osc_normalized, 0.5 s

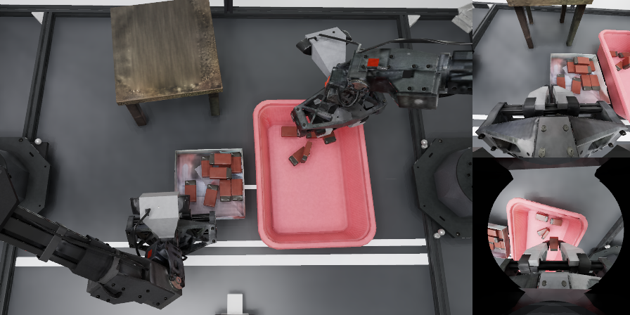R 96 -175 106, -1 0 -100, 30 -95 0, 22. L -31 110 54, 75 4 -66, 5 -100 1, 2. Camera -172 0 795, 29 -1 -96, 0 -100 1

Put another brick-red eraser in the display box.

[-0.063, 0.167, 0.000, 0.002, 0.009, -0.042, 0.62, 0.000, 0.000, 0.000, 0.000, 0.000, 0.000, 1.00]
